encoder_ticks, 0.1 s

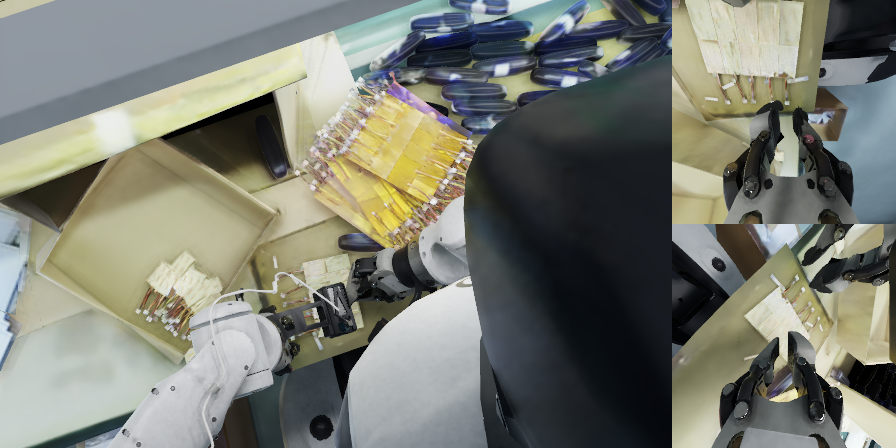R joints -58 -55 12 -113 -112 -42 18, 186 81 44, -1 69 -73, 61 58 54, 11. L joints 95 -32 -52 -132 68 -37 -62, 154 193 40, 0 -22 -98, -100 4 -1, 13. Camera 121 130 1076, 16 -6 -99, -34 -94 0
1388,1424,2181,760,771,1573,2250,11,3129,1686,1460,547,2824,1627,1341,13

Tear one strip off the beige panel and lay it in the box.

1388,1426,2181,760,772,1572,2251,9,3124,1667,1474,570,2846,1623,1353,12
